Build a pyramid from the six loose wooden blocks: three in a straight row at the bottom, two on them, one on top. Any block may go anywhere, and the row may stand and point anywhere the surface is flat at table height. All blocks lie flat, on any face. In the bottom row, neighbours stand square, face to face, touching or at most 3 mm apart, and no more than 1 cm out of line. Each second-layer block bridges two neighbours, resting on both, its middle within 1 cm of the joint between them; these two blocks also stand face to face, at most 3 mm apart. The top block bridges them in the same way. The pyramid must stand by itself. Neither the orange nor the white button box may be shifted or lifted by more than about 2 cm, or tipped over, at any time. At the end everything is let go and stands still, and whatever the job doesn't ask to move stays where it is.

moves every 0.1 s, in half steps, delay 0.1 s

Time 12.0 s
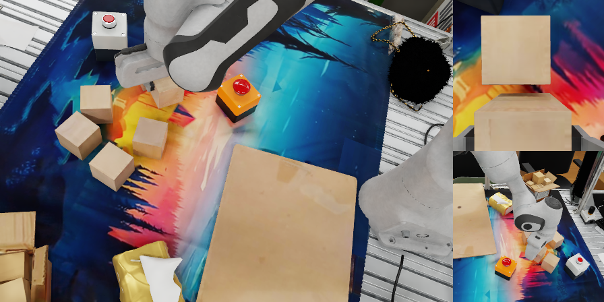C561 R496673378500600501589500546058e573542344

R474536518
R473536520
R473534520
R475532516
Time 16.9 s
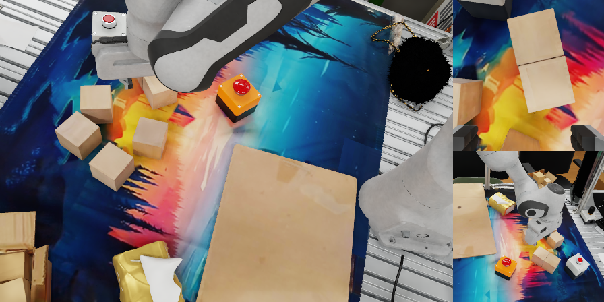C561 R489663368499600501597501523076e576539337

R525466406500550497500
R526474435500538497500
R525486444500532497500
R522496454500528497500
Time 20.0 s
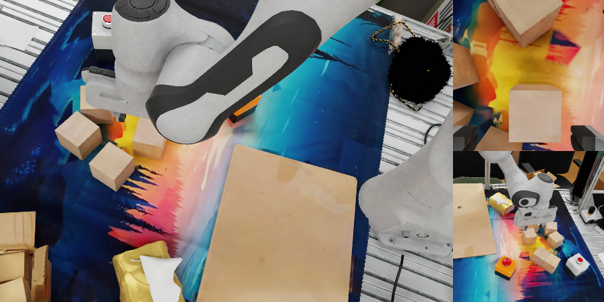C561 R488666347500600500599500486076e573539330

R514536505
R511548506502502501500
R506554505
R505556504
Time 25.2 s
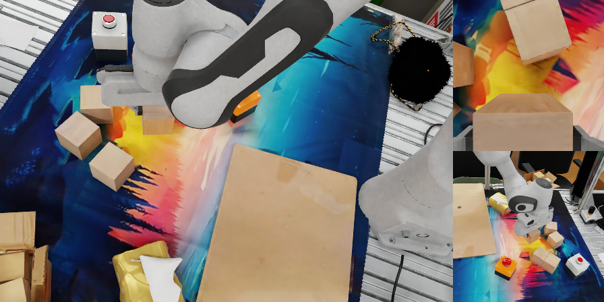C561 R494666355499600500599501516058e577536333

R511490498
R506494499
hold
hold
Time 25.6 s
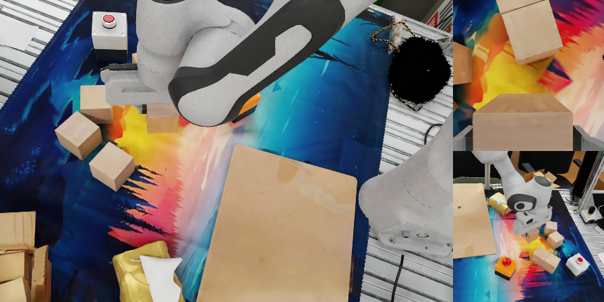C561 R496664355499600500598500518058e579535333

R498504499
R497504500
R497504500
R497504500
R497504500
R497504500
R497504500
R497504500
R501504506500498500490
R504502511501494498490
R510502517501486498490
R515502524500480500490
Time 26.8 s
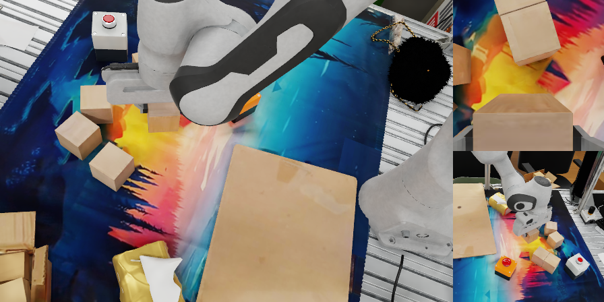C561 R496664356500600501598500519058e580535333

R518502529500472500490
R522502534500466500490
R522504534499464502490
R520506533500464503490
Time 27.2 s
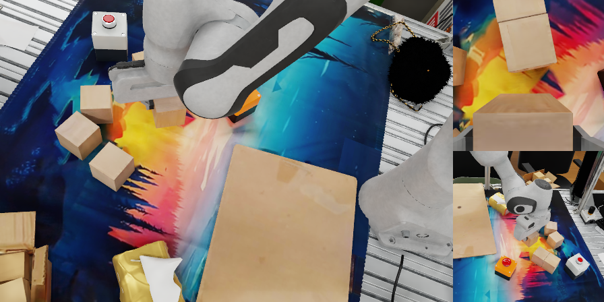C561 R499665360501600501595499530058e580535335

R514518528500468503490
R505530524502472504490
R497544518501482506490
R488556513501488506490
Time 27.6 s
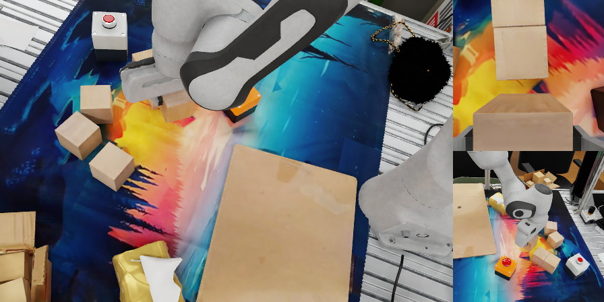C561 R502666365501600501590498544058e580535337

R484562511499492504490
R483556510500494503490
R480550513500494503490
R478542516502496504490
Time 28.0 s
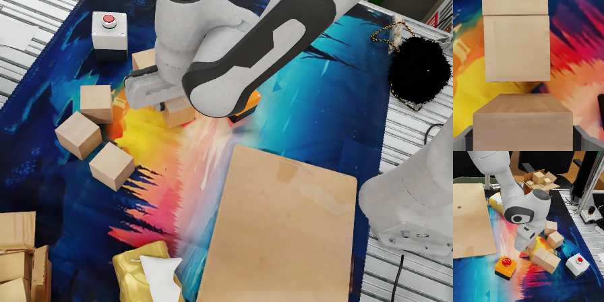C561 R503672365502600501589498545058e577538339

R477536518501496506490
R477536518501496506490
R480532517502496504490
R478530519500496503490
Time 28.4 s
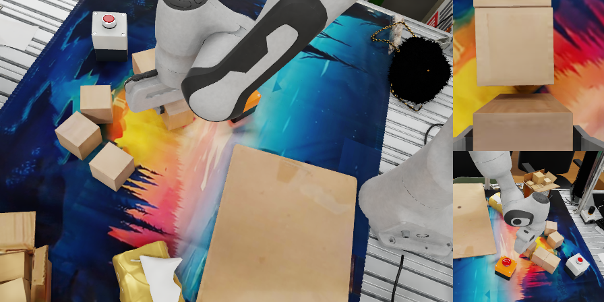C561 R503675365501600501589499545058e575539339

R476530522500494503490
R476526522502494504490
R476524519502496504490
R478522516502496504490
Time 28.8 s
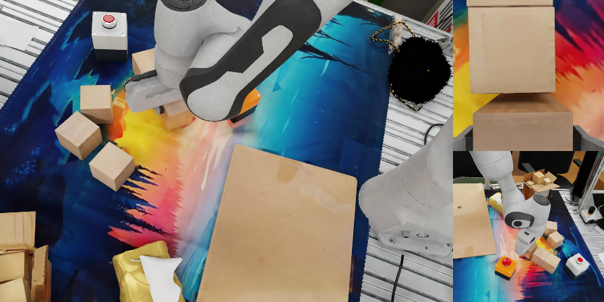C561 R502676366501600501589498545058e574540340

R479520512502496504490
R480518513502496504490
R480518513502496504490
R480518513502496504490
R480518513502496504490
R480518513502496504490
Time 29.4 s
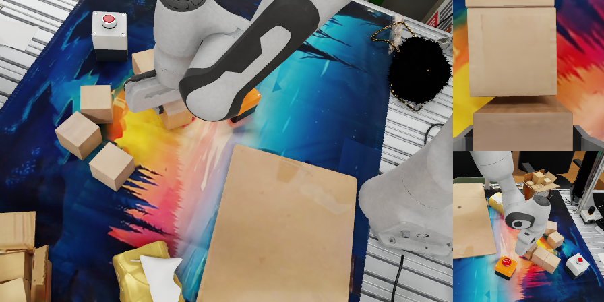C561 R502677367501600501589499545058e573541341

R483518512
R488514509
R494508505
hold
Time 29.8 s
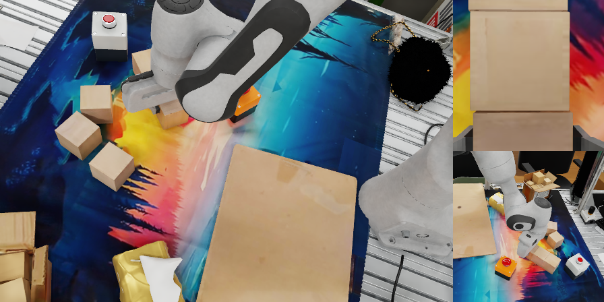C561 R500679368500600502589500547058e572543341

hold
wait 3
R500500500
R500500500500500500521
R500500500500500500521
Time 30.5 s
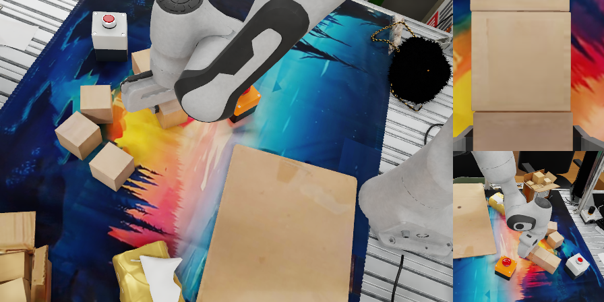C561 R500679368500600502588499547058e571543341

R500500500497500500521
hold
hold
R500498497
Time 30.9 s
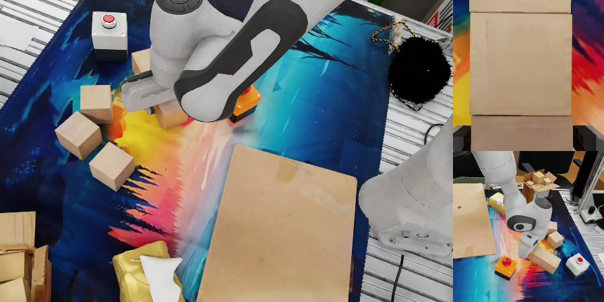C561 R499679369500600502588499548076e571543341

R501496496
R501496496
R501498496
R504482495
R508466493
R505440494497506500500
R504416491497508500500
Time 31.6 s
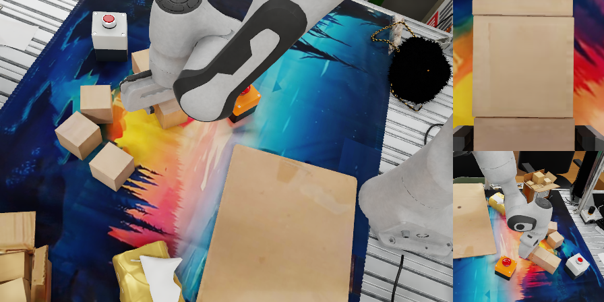C561 R499679369499600502588500548076e572543341

R482396487497514498500
R464386485495520496500
R440402483495524496500
R426424479495526496500
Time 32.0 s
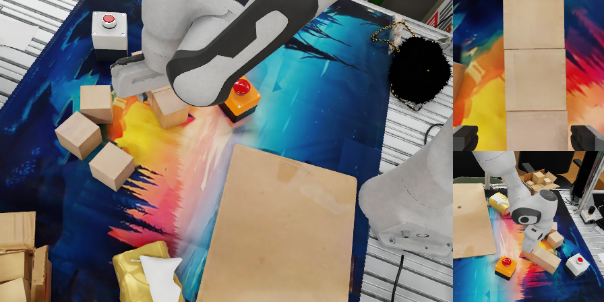C561 R493666370498600502590501543076e575539339

R417446480495526496500
R439468484496522495500
R434484488496522495500
R427494490496524495500
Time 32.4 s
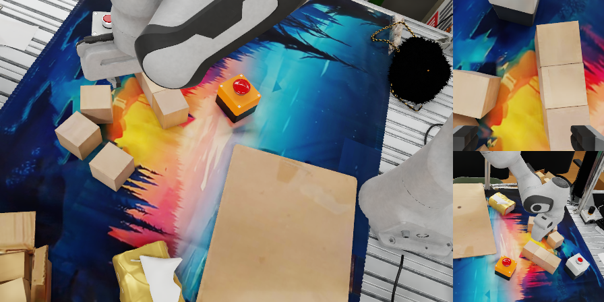C561 R482659368498600502593501536076e573540338

R413496490496526495500
R408502489496526495500
R414506488496524495500
R426510489495520496500
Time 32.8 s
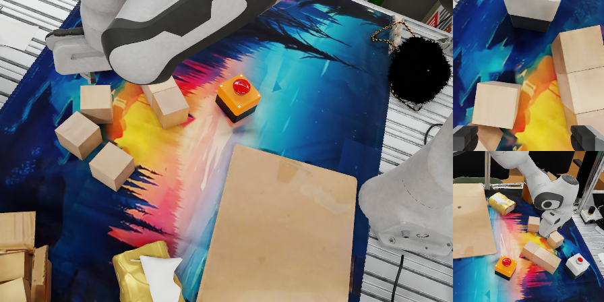C561 R470659367498600502596501528076e567546338

R446510492495518496500
R462512494496516495500
R474514495498514496500
R480512493498512496500
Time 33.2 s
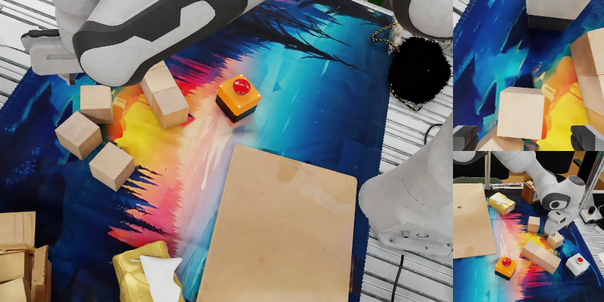C561 R462662367498600501597501523076e562552338

R484510491498512496500
R487506490498512496500
R492506491497512498500
R495506494497510498500
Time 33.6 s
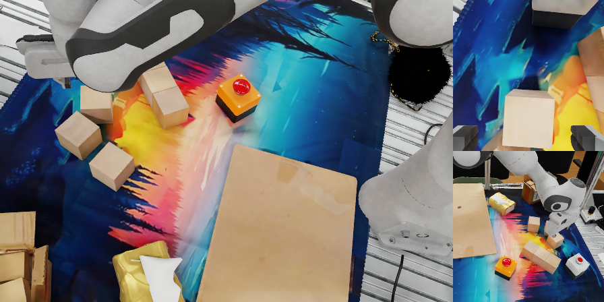C561 R460665366499600502598501522076e559554338

R499508494497510498500
R499504494497508498500
R499498494497508498500
R498494493497508498500
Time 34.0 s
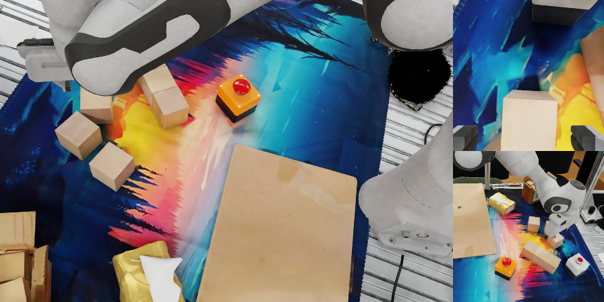C561 R460668367500600501598500522076e558556338

R498490493498508499500
R498490493498508499500
R498490493498508499500
R499490494498508499500
R499490494498508499500
R499490494497508498500
R500490493497508498500
R500490493497508498500
R500490493497508498500
R500490493497508498500
R500490493497508498500
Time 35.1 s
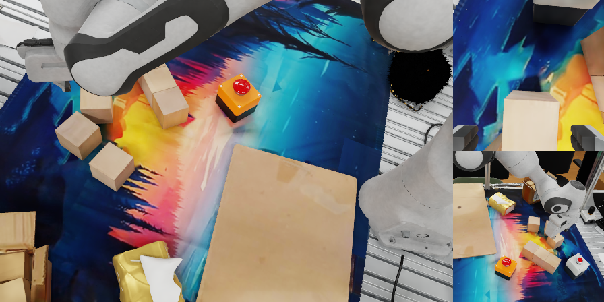C561 R460668367499600501598500521076e558556338

R500490493498508499500
R502492494
R502494497
R504496498
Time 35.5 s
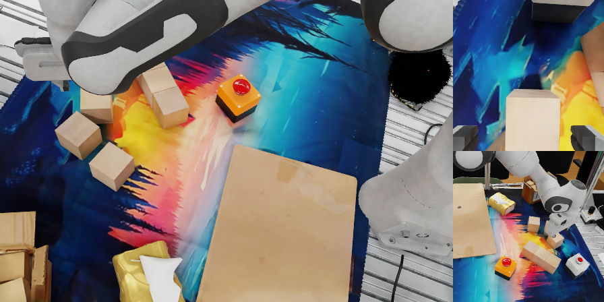C561 R460667366500600501598500518076e558556338

R504496498
R504496498
R507506498
R507516498
R508532499498502499500
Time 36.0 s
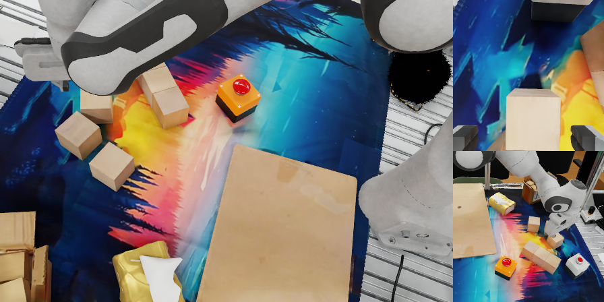C561 R460667366500600501598500518076e558556338

R508546499
R506554499
R503556500
R497550500
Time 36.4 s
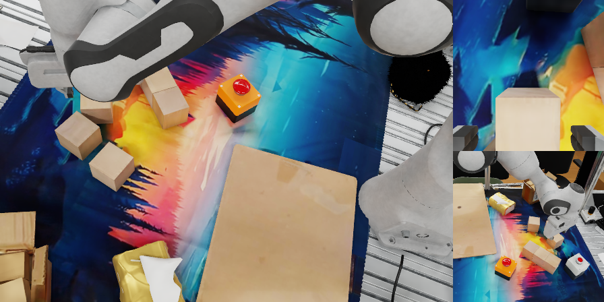C561 R461673365502600500598498517076e556559338

R493542502
R493528502
R490518503
R490510503502502504460
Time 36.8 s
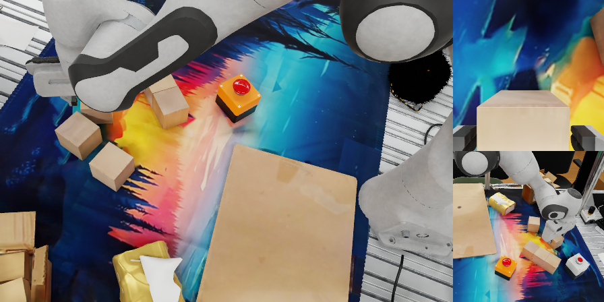C561 R462678365502600500598498517076e555561339

R490506503502502504460
R490504503502500504460
R492504501502500504460
R493504502501500506460
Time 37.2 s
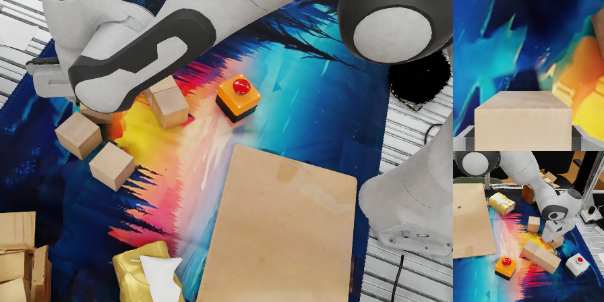C561 R462679365502600500599498517058e555561339

R493504502501500506460
R496492502
R500480503
R506460505502498504490
R514440505502496504490
R523420510502490504490
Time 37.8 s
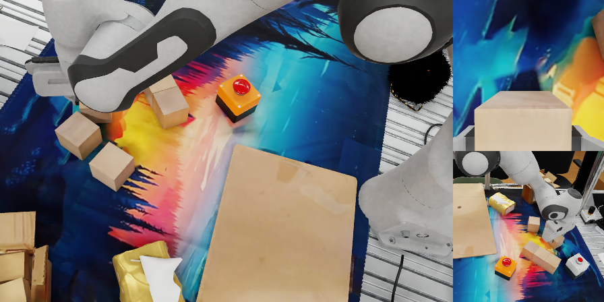C561 R461678366502600500599499516058e555561339

R535410514500486503490
R547418518500482500490
R552430521498480499490
R549450522498482499490
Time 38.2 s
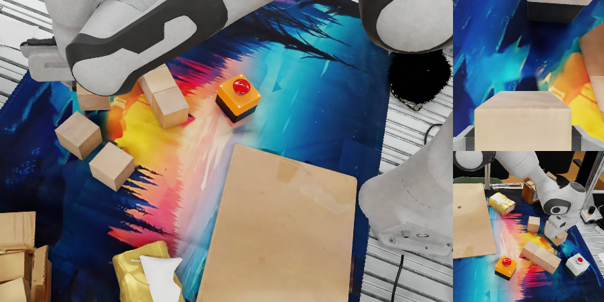C561 R462667368500600501598500520058e559555339

R543464520500484500490
R536478512500488500490
R529484504500490500490
R524486501500490500490
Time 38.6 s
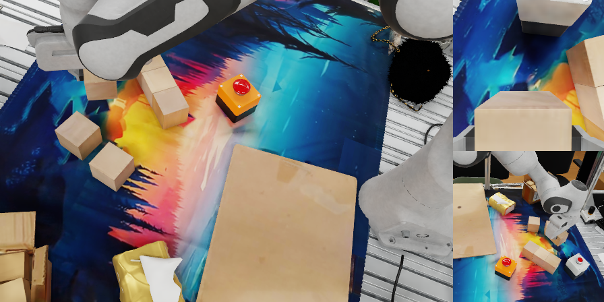C561 R465664371500600500597500524058e561552339

R523486500500492500490
R521486498500492500490
R521486498500492500490
R521486498500492500490
R521486498500492500490
R521486498500492500490
R521486498500492500490
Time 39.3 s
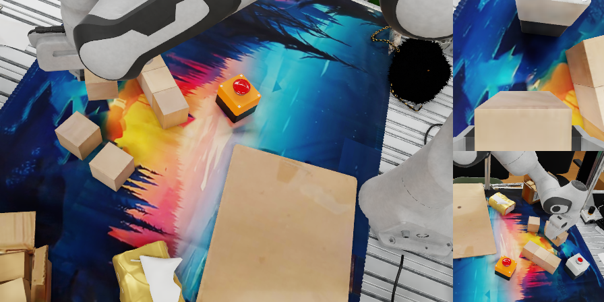C561 R465664371500600500597500524058e562552339

R520486500500494500490
R516488499
R510492500
R504498501
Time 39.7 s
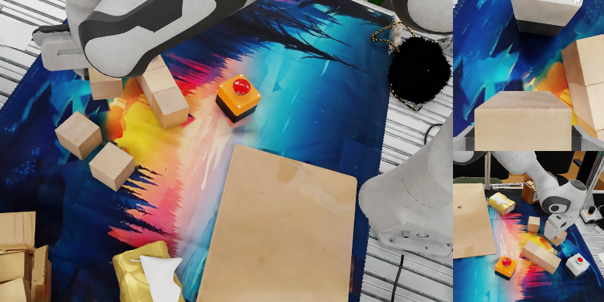C561 R467662371500600500597500526058e563550339

hold
hold
R498502503
R498500503
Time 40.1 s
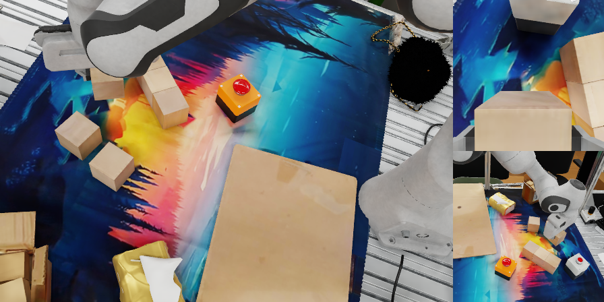C561 R468662370501600499596500526058e564550339

R498500503
R498500503
R498500503
R496500502
hold
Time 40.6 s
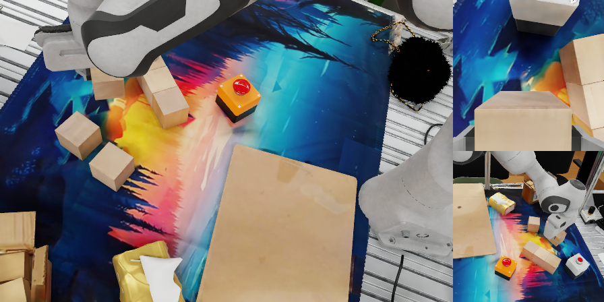C561 R468662371501600500596499527058e564550340

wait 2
R505498506500498500490
R513496512
R530490523499494502490
R546486529497490500490
R564480538497484500490
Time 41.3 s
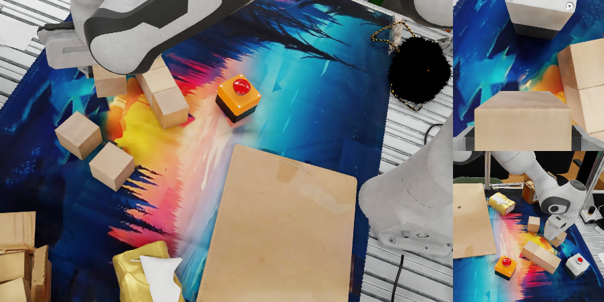C561 R470661373501600500596500529058e565548341

R575476544497480500490
R582478544497478500490
R579482542497478500490
R561488526497484500490
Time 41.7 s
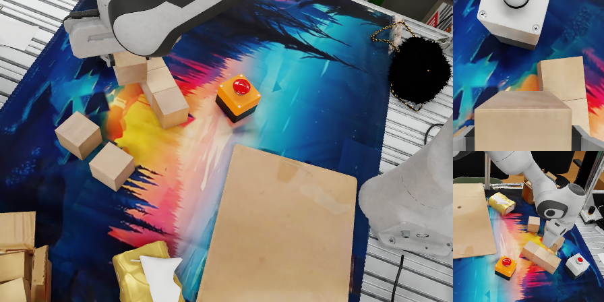C561 R479659380501600499592499538058e570544343

R550496520497488500490
R541500516497490500490
R535504514497490500490
R524512511499494502490
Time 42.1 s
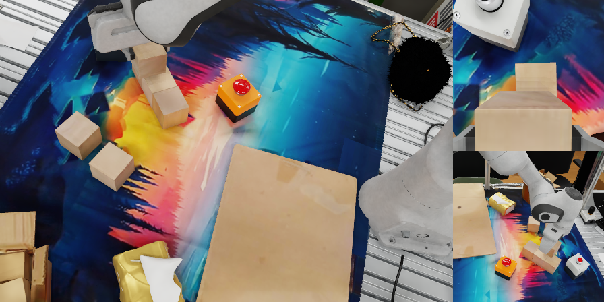C561 R487658385502600498590499544058e574541344

R517516508
R510520503499498502490
R507520500
R502518501
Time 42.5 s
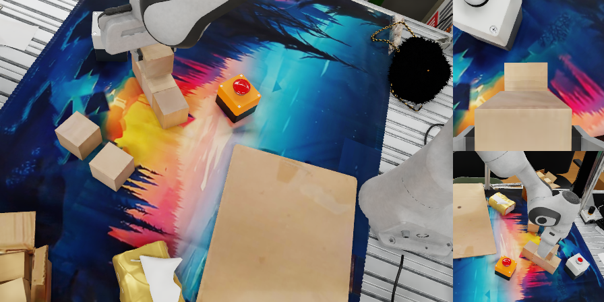C561 R490660386502600498589499546058e575541345

R499520502
R496522502
R496524502
R495522504
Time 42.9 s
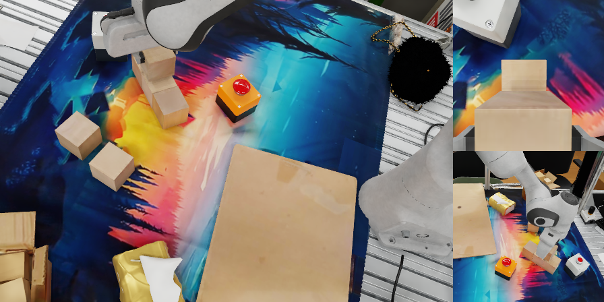C561 R491661386501600498588500547058e575541345

R494520505
R494518505
R491518506
R492516504
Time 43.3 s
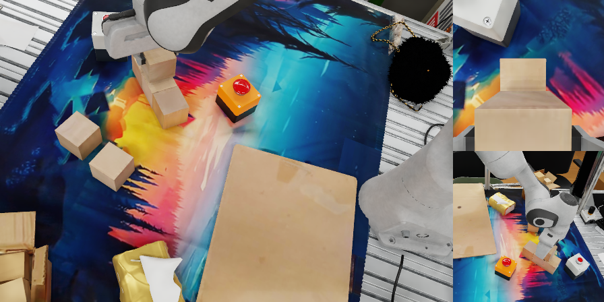C561 R491662386501600498588500547058e575541345

R492514504
R492512504
R490510503
R490510503
R490510503
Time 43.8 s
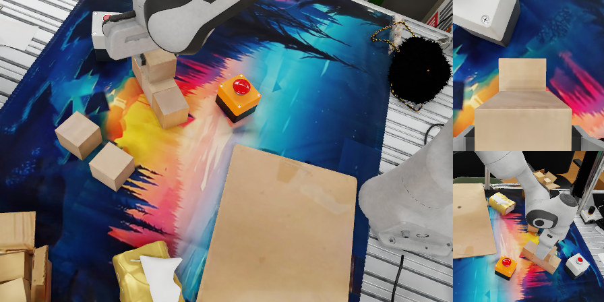C561 R491663386501600498588500547058e575541345

R490508503
R490506503
R490506503
R490504503
